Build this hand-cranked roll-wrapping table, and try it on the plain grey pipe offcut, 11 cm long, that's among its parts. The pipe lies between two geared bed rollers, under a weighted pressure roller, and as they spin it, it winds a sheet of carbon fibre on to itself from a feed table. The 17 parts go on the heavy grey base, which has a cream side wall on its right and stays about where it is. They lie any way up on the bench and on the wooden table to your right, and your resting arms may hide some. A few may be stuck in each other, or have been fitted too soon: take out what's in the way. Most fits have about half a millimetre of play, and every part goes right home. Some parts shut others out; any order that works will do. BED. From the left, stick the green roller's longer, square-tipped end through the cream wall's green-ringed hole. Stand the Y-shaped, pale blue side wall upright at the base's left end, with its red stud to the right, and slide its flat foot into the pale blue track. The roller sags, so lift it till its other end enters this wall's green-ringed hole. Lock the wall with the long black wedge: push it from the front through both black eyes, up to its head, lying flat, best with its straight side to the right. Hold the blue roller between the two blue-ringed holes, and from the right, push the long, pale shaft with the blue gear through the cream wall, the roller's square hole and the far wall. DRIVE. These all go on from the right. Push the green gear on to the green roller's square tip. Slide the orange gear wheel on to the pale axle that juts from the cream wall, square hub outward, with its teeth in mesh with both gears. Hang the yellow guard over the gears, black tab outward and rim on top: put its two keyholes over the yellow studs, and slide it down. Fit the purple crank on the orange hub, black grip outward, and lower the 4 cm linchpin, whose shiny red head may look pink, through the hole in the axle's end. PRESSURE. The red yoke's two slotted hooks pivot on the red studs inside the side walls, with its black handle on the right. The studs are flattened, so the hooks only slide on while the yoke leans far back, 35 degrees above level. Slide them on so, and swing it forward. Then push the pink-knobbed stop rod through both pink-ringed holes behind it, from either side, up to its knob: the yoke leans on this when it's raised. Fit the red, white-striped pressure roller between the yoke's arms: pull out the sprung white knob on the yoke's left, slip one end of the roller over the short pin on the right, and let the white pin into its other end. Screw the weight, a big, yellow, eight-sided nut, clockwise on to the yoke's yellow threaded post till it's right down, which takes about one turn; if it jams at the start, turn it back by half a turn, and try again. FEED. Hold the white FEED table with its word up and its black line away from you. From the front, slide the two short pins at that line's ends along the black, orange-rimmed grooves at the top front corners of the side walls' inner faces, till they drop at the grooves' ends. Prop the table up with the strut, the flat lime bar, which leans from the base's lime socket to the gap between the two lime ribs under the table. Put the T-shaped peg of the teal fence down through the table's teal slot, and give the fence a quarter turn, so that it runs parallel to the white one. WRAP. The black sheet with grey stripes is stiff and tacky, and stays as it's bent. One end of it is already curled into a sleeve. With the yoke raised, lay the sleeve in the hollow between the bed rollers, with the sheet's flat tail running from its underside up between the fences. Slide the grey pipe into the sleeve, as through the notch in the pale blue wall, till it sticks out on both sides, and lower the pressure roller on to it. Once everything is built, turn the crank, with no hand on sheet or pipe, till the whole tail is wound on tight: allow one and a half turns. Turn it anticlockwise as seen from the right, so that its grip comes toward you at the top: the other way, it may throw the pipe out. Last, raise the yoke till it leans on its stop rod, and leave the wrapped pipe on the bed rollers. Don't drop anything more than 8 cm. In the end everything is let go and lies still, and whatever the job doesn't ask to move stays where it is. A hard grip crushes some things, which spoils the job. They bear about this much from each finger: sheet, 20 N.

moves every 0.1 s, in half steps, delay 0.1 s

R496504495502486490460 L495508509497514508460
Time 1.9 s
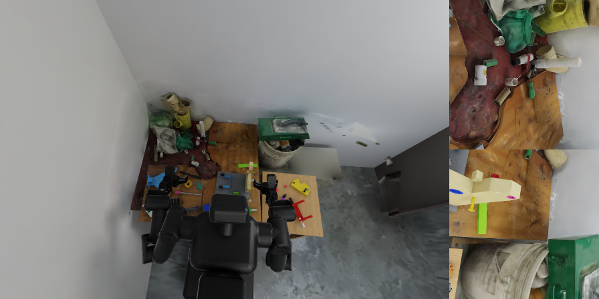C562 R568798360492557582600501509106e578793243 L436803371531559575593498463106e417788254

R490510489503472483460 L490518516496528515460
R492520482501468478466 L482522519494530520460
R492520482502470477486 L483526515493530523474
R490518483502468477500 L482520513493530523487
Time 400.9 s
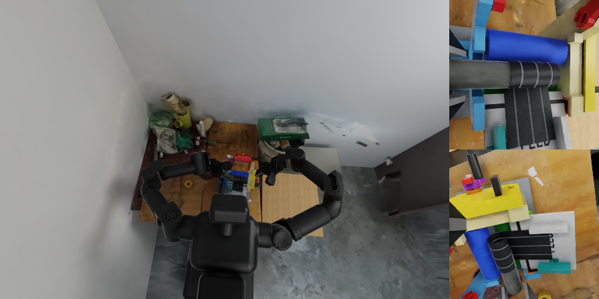C562 R559799365449586498421454540008e626718306 L507817367548587490483499402041e409751336

R546474514487516506527 L473500504
R538480515485518507509 L479498503503500512500
R534474517480522514500 L480494505505502524500
R536480521477526513500 L487490506505502531500
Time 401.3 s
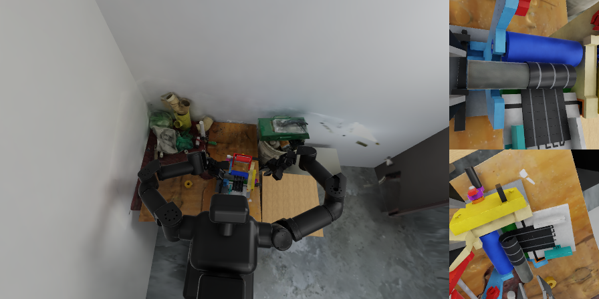C562 R568793368441581495432454557036e627718305 L501817368540591492483498401041e409748336

R526488519477524513500 L492490506508502532500
R516492519477524513500 L499492503506502517474
R509496520475524512500 L504496500502502504474
R500500520475524512500 L502500499501500502483
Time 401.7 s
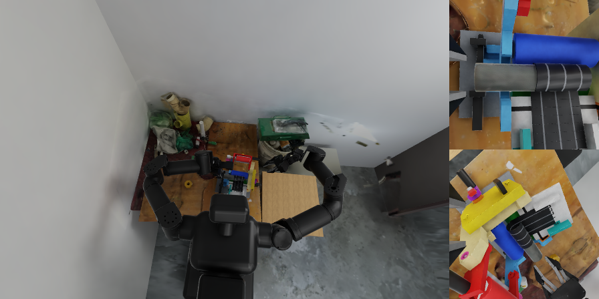C562 R572790372432573493449460576036e626720306 L500816369528596495483499401019e415745341

R497504521475524514500
R496504520475524514500 L508500498
R494506520475524514500 L512500497
R491502519475524514500 L514500498
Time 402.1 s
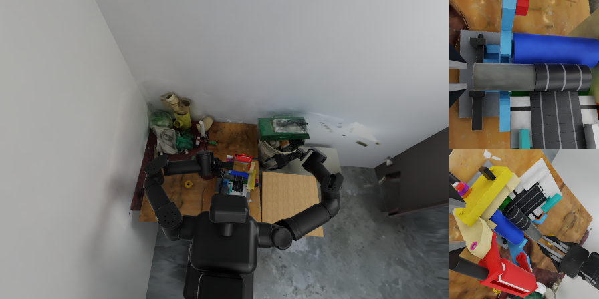C562 R571790377423564494468470590036e625722308 L501816369527596495483499401016e416745342

R491504519475524512500 L514500498
R491502519475522514500 L521500497
R491502518475522514500 L527500496
R491502519477524513500 L531500495
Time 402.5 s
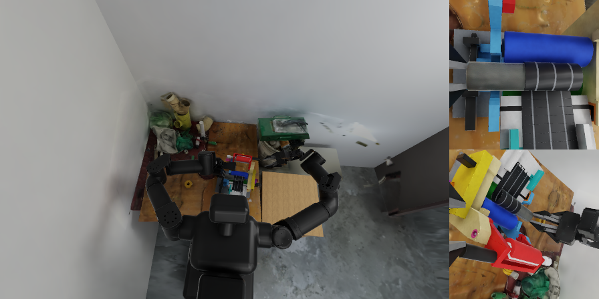C562 R571790381417556498488486598036e625724309 L505816368527596495483500401016e419746343

R490500520477524513500 L531500495
R491500519477522513500 L527500496
R492500515482518513500 L523500498
R490500511486514509500 L519500498
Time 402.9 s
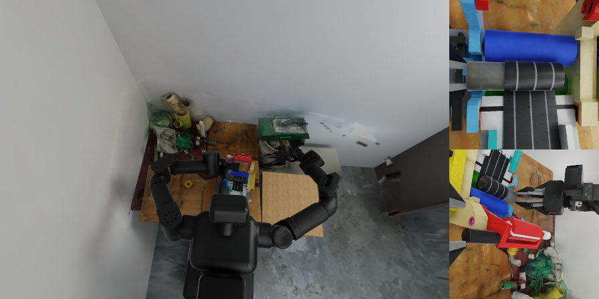C562 R569790385412548504505501600036e625725309 L510816367527596495483500401016e423747344

R492500506491506504500 L513500499
R494496507494506505500 L509500500
R496496511492508506500 L511500499
R495498509492508506500 L513500499
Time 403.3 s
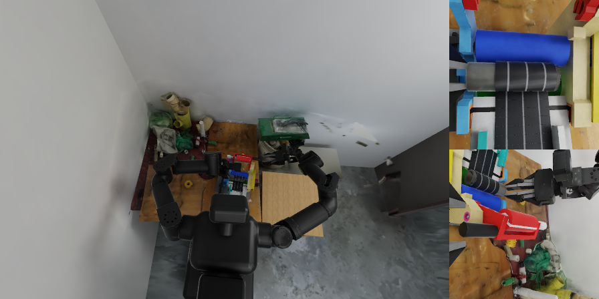C562 R569790387411544507512509599036e625725309 L513816367527596495483500401016e426748345

R493498510492508506500 L513500499
R493498510490510507500 L513500499
R494498505495506503500 L508498498
R494498501
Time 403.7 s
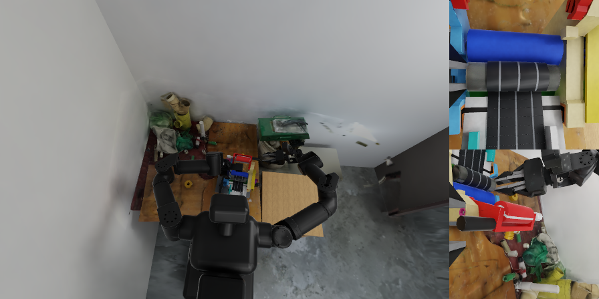C562 R568790388410542509517514598036e625726309 L514816367527596495483499401016e427748346

R496496502
hold
hold
R477506502501500502500 L487480501
R455514503503500503500 L475460503500502500500
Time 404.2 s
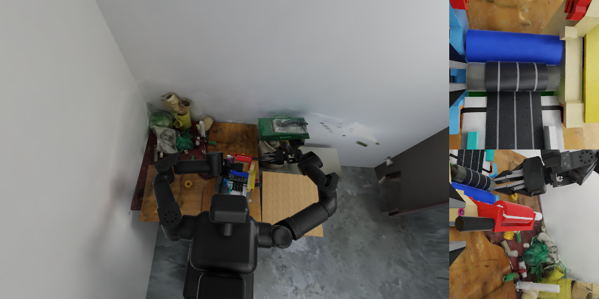C562 R567791389410542511518513598036e624726310 L514815366527596494483499401016e426747345

R453516500 L452478505502508504500
R467514500 L437510503505514506500
R474510501 L433526498504514509500
R484506499500500500486 L434528495503514507500
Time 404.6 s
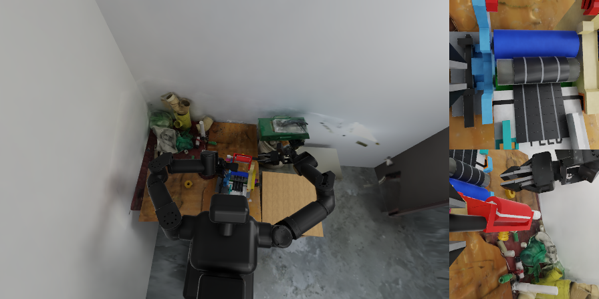C562 R560793389410541511517513598036e623727312 L503814367523597495475501403016e418742343

R493502499500500500486 L432530496503516507500
R497500499500500500491 L429534495504514509500
L430532497504514509540
L429532495502516510540
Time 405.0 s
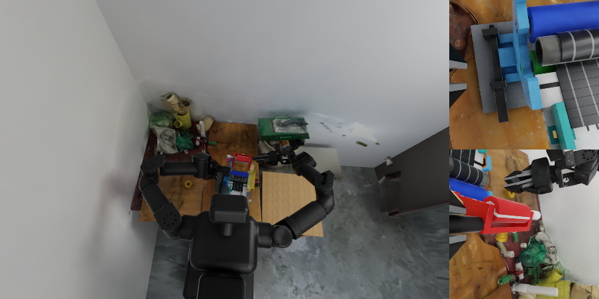C562 R559794389410541511517513598023e623727312 L490820367518598496465503407028e409739339

L429532495504514509540
R498492490508500498500 L431532494503514507524
R496486478517500499500 L430534493502514508513
R495482471519500498500 L429534495504514509500
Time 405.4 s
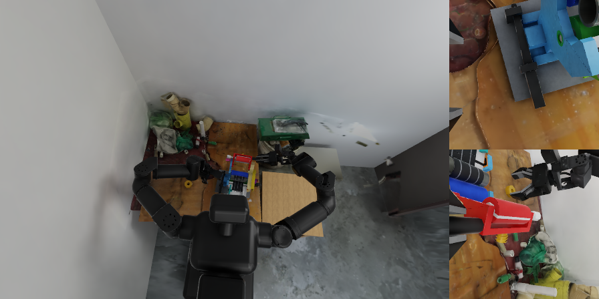C562 R559792387410541514517506598023e625726309 L477826366513599497454504411070e401737334

R495488469519500498500 L429532495504514509500
R493490466521498497500 L429532495502514510500
R493492466519500498500 L430532497502514510500e469508466
R493494466519500498500 L430532497503514507500e470510463
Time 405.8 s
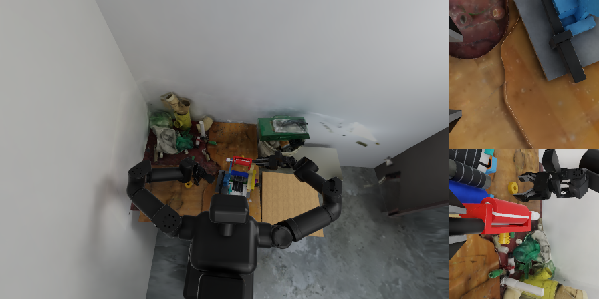C562 R558790381411541520518491598023e629725302 L463832366506600500444504417071e395736328

R493496466519500498500 L429534495503512507500
R494498468519500498500 L429534495503512507500
R495502469519500498500 L431534494503514507500
R495506469519500498500 L428532496504514509500
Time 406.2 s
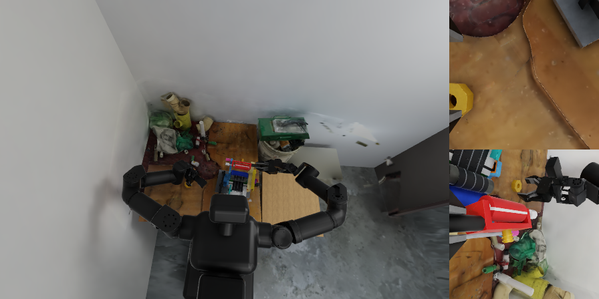C562 R557790375412540526517476595023e632726295 L450838365502600503435503424071e390737322

R495508469519500498500 L430532497504514509500
R492516464522500496500 L457520498501506506500
R492522460527500496500 L483506497
R493530461527500496500
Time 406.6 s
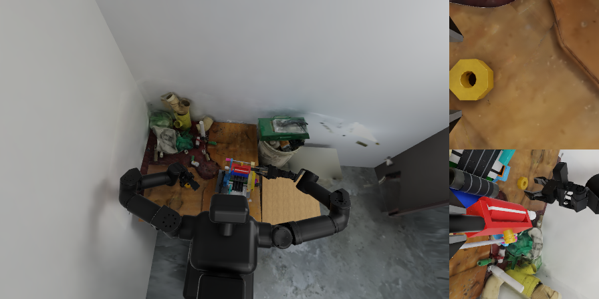C562 R555793368414538533516458589023e634727290 L441842365498600504431502428071e388737319

R495530469522500496500
R497522479514500498500
R498518486513500499500
R497518488513500499500
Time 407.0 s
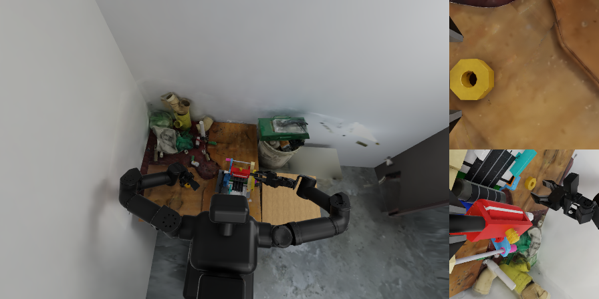C562 R554798363414535538515445582023e634729288 L441842365498600504431502428071e388737319

R498518490511500499500
R497514495509500500500
R498510496508500498500
R498508496506500499500
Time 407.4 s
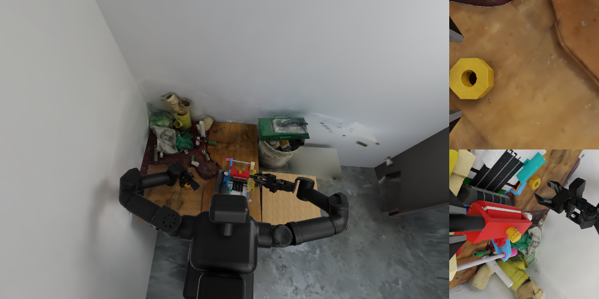C562 R554802361415533541514439578023e634730288 L441842365498600504431502428071e388737319

R497506499504500500500
R497506499504500500500
R497506499506500499500
R497506499506500499500
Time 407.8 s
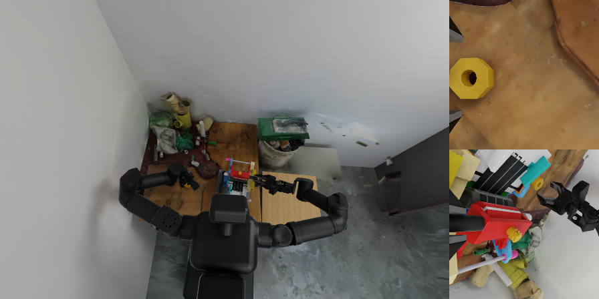C562 R554803361415532542514436576023e634731289 L441842365498600504431502428071e388737319

R498504501
hold
hold
hold
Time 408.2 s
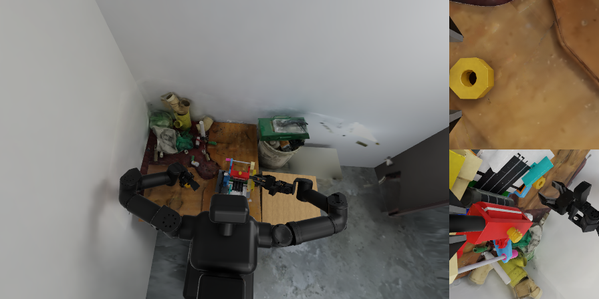C562 R554804361415531543514435575023e634731289 L441842365498600504431502428071e388737319

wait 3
L501518497497498499500
L500534496495496498500
L500536496495496498500
L500530496497498497500
L501520497
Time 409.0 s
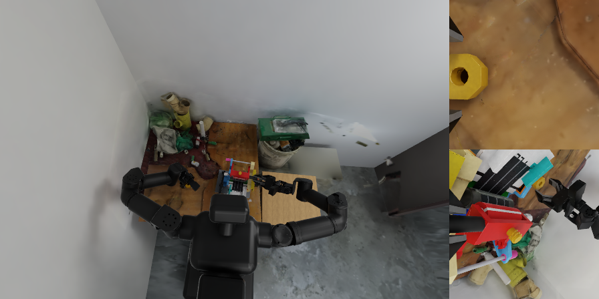C562 R554804361415531543513435575023e634731289 L441848364500600501433501426071e390739320

L501518497
L502516499
L501514497
L502514499
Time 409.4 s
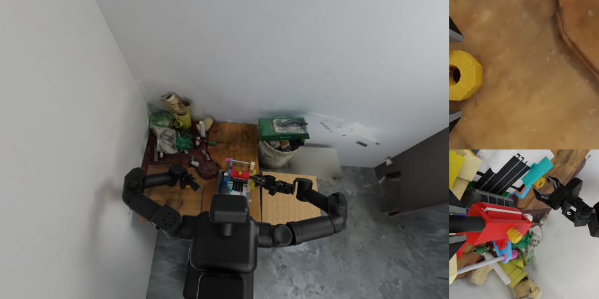C562 R554804361415531543514435575023e634731289 L441851364500600501433501426071e391740321

L503514501
L502514499
L502512499
L502506499498500501463
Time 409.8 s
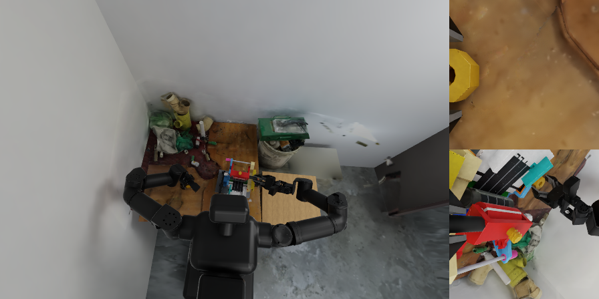C562 R554804361415531543514435575023e634731289 L441853364500600501433500426071e391741322

L500502500498500501463
L501502502499500498475
L501502502499500498484
L501502502500500500484
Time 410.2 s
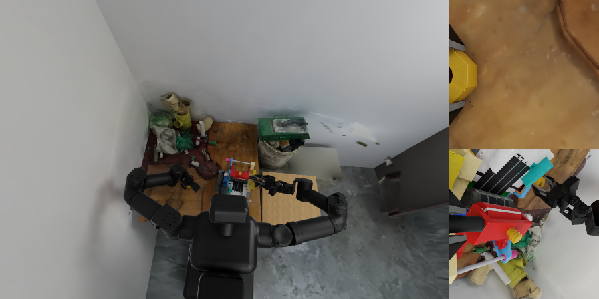C562 R554804361415531543514435575023e634731289 L441854364500600500433500426052e392741322

L500502500500500500483
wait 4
L504474500
L507448501
L539424504
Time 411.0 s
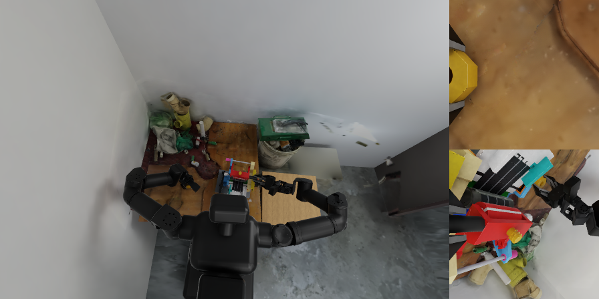C562 R554804361415531543514435575023e634731289 L441850363499600499433498426052e391740322

L568414508504504498490
L588412503503508497490
L588412503501508497490
L588412503501508497490
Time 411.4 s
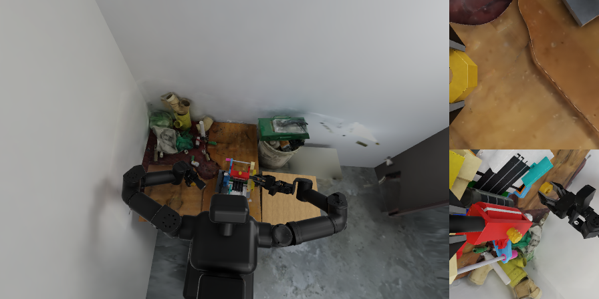C562 R554804361415531543514435575023e634731289 L455833362499600498431498428052e392736324

L587412506503506497490e524494528
L586412504504506498490e528496531
L589414501503508497490
L589414501501508497490
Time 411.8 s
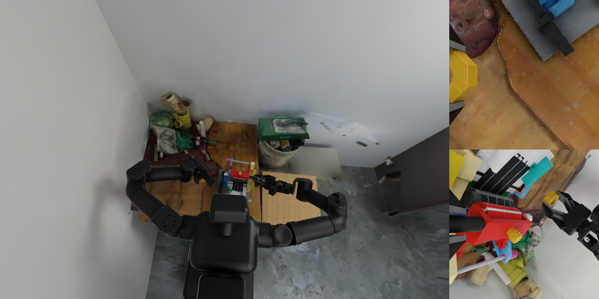C562 R554804361415531543514435575023e634731289 L472817362500600499428499430052e399734332

L586414504502506499490
L591418506503510497490
L595422505503512497490
L583440508504510498490
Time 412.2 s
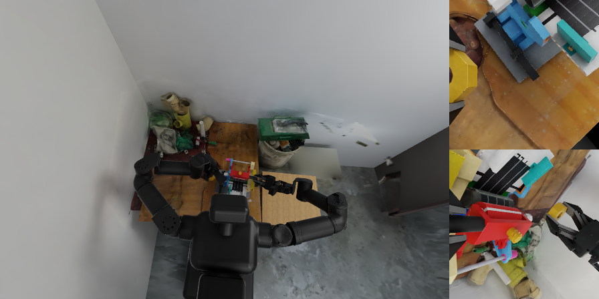C562 R554804361415531543514435575023e634731289 L489802362500600498425499434052e409730340

L575456509504510498490e557498533
L570466507499510498490e555502528
L546478505501508497490
L545480506501508497490
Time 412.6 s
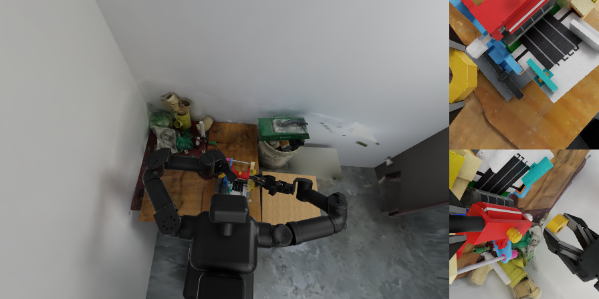C562 R554804361415531543514435575023e634731289 L502795363501600499420500439052e421729347

L559478508500510500490
L574472508501512497490
L547480507501508497490
L545480508500508500490
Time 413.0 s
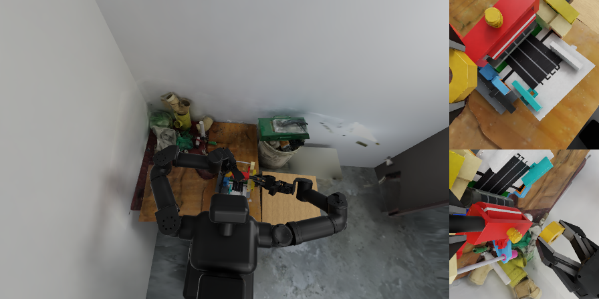C562 R554804361415531543514435575023e634731289 L513792364502600499417501445052e430728350

L554480508500510500490
L558476506501510497490
L545480506501508497490
L530486504
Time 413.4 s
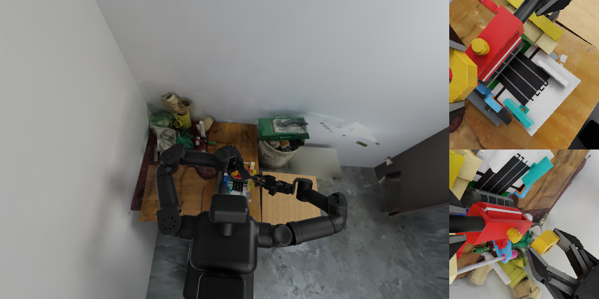C562 R554804361415531543514435575023e634731289 L523790365502600498413501450052e438727352

L523494502500504500490
L523498502
L523498502500504500490
L518500501e516490501
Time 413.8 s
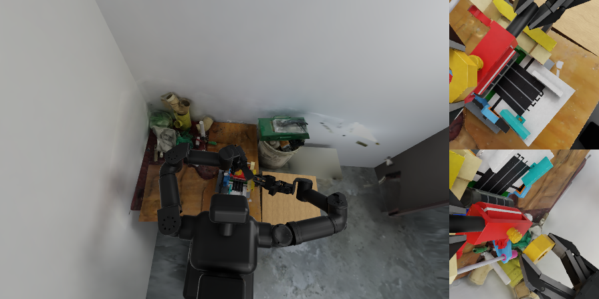C562 R554804361415531543514435575023e634731289 L528789366502600498412501452052e443727353

L513500500500504500490e512488501
L511498504
L512498503
L512498503
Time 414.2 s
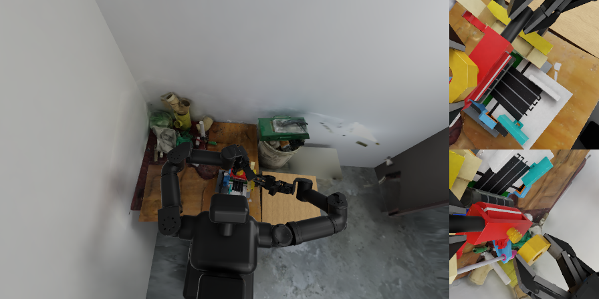C562 R554804361415531543514435575023e634731289 L530790366501600498411500454052e445726353

L513498500501502497490
L509498500
L504498500
L503496501
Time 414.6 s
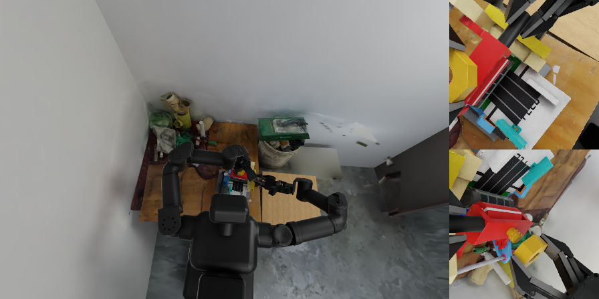C562 R554804361415531543514435575023e634731289 L531791366502600498411501454052e447726353

L503496501
L503496501
L503496501
L503496501
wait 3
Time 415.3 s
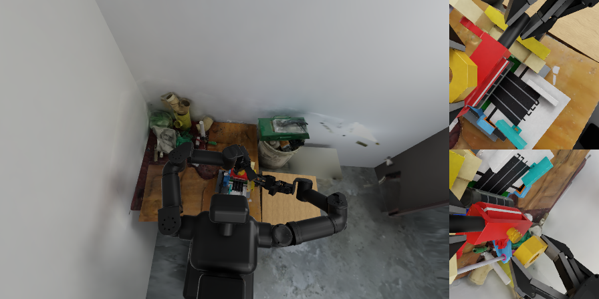C562 R554804361415531543514435575023e634731289 L531790366502600498411501454052e447726353

hold
L500508500503502505490
L500516500506502508490
L497514497503500507490
L497512497
L497514499
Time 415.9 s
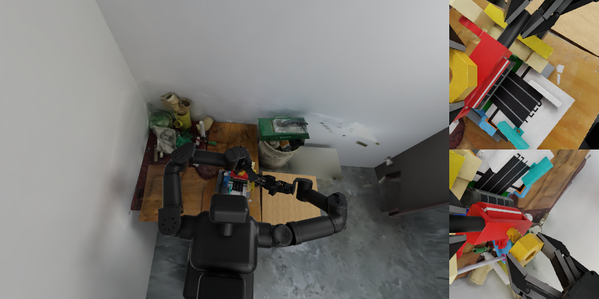C562 R554804361415531543514435575023e634731289 L532792366499600501411500455052e449726353

L497514499
L497510499
L498506496
L498506496
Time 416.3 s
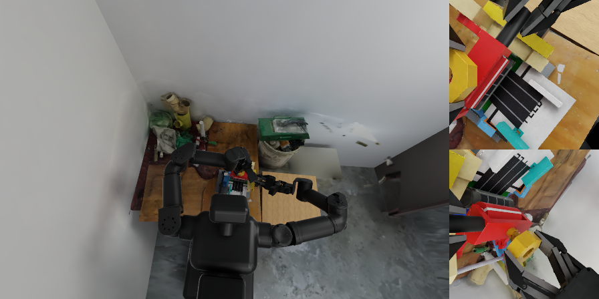C562 R554804361415531543514435575023e634731289 L532793366499600501411499455052e449727353

L498504496
L497504497
L497506499
L498506501
L498508501
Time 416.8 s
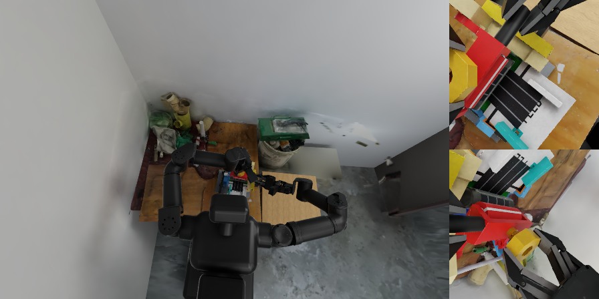C562 R554804361415531543514435575023e634731289 L532794366499600501411499455052e449727353

L498510501
L499512498
L499512498
L498512496
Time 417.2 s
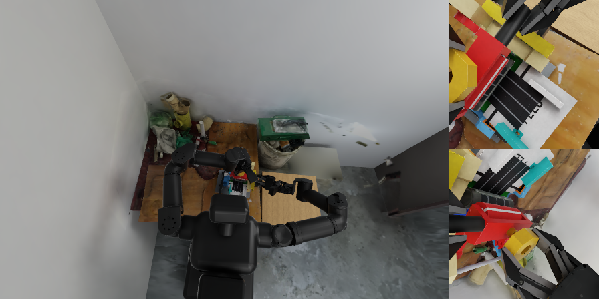C562 R554804361415531543514435575023e634731289 L532795366499600501411499455052e449727353

L498512496
L498512496
L498512496
L498512496
L498512496
L498512496
L498512496
L498512496
L498512496
L498512496
L498512496
L498512496
L497508497
L497504497499500498490
L497500497
L496498495
L497500497
L497502497
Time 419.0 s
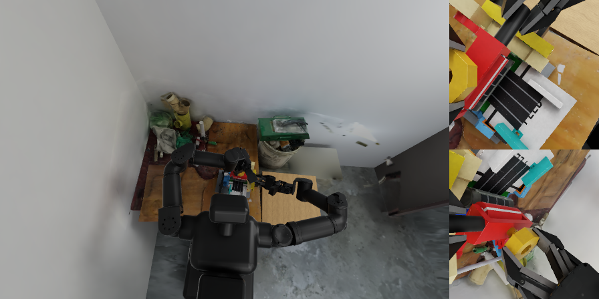C562 R554804361415531543514435575023e634731289 L532795366500600501411500455052e448728353

L497504499
L497506499
L497508499
L497508499
L498508501
L498510501
L498510501e496514500
L498510501e496514500
L498510501
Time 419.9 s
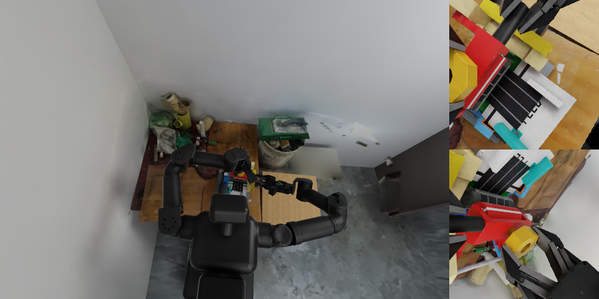C562 R554804361415531543514435575023e634731289 L532795366500600501410500456052e448729353

L498508501
L498508501
L498510501
L498510501
L498508501
L498508501
L498510501
L498510501
L498508501
L498508501
L498506501
L498504501
L497500503
L497498503
L497500503
L497502503
L497504503
L496506502
L498508501
L499510503
L499510503
L499510503
L499510503
L499510503
L499510503
L499510503
L499510503
L499510503
L499510503
L499510503
L499510503
L499510503
L499510503
L499506503
L499502503
L499500503
L500500504
L501500502499508498490
L501500502499518498490
L500502500502506499490
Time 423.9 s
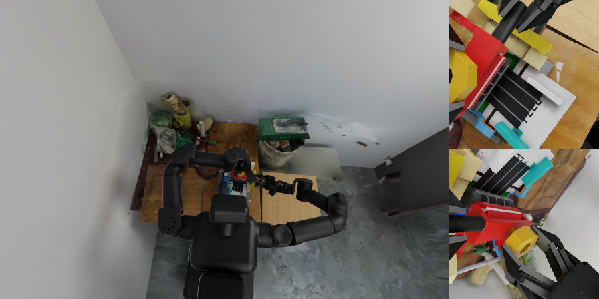C562 R554804361415531543514435575023e634731289 L532795365500600500408500462052e448729353

L498502501502488499490
L497502499500478500490
L497502499500474500490
L500502500500488500490
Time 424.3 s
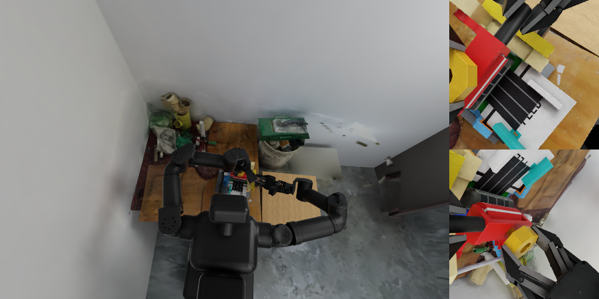C562 R554804361415531543514435575023e634731289 L531796366500600501414500449052e448729353

L501502502500504500490
L501502502500510500490
L501502502500512500490
L501500502500514500490
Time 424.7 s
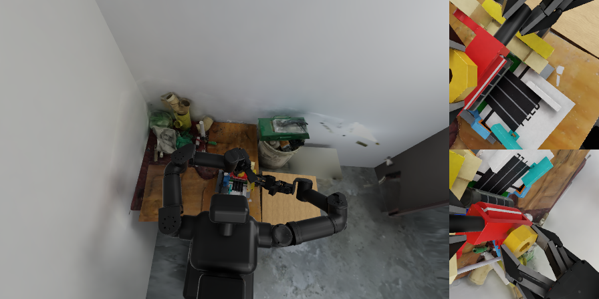C562 R554804361415531543514435575023e634731289 L532796366500600500411500454052e448730353

L499500503500516500490
L499500503502510499490
L498500501
L499500498500494500490
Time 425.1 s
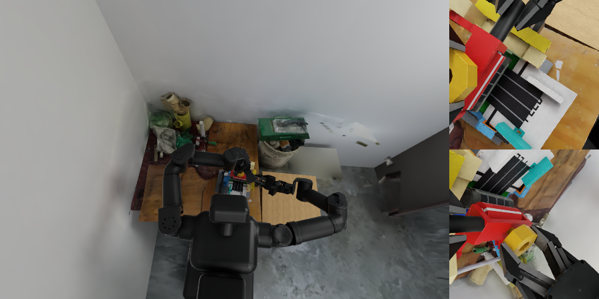C562 R554804361415531543514435575023e634731289 L532796366500600500408501461052e448729353

L499500498500488500490
L499500498500486500490
L499500498500486500490
L499502498500496500490
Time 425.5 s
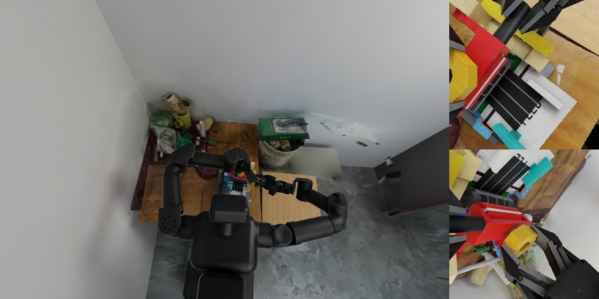C562 R554804361415531543514435575023e634731289 L531796366500600501412501452052e448730353

L502504499500508500490
L500504500500506500490
hold
hold
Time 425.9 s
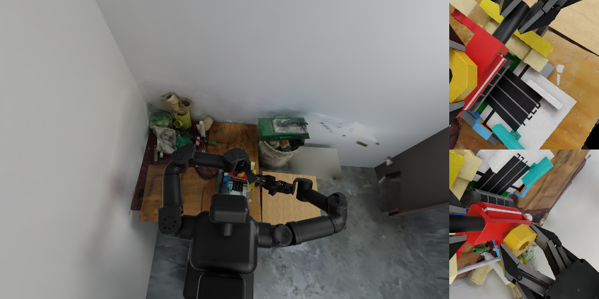C562 R554804361415531543514435575023e634731289 L532796366500600501411501455052e448730353

hold
R501500497500500500509 L500500500500500500514
R501498497500500500509 L500498500500500500512
R525490486500498500506 L500498500500500500510
